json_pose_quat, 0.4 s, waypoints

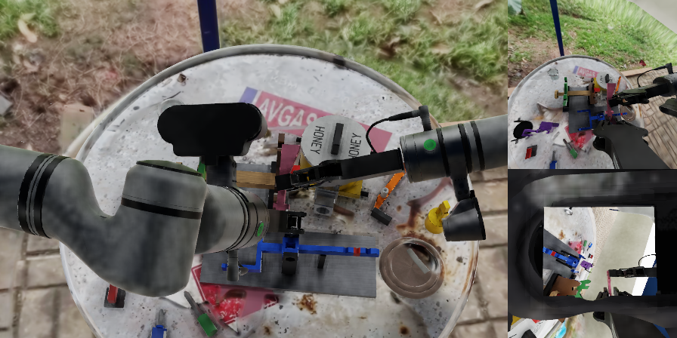R 383 3 190, -8 94 -32, -42 26 87, 19. L 339 14 175, 42 -27 -87, -16 -96 21, 11. Camera 12 29 846, 51 2 -86, 4 -100 0
{"right": {"position": [0.383, 0.003, 0.190], "rotation": [0.095, -0.198, 0.787, 0.576], "gripper": 0.019}, "left": {"position": [0.339, 0.014, 0.175], "rotation": [0.124, 0.965, -0.056, 0.225], "gripper": 0.011}}

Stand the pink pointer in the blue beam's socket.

{"right": {"position": [0.382, 0.010, 0.187], "rotation": [0.094, -0.197, 0.787, 0.577], "gripper": 0.020}, "left": {"rotation": [0.125, 0.965, -0.056, 0.225], "gripper": 0.000}}
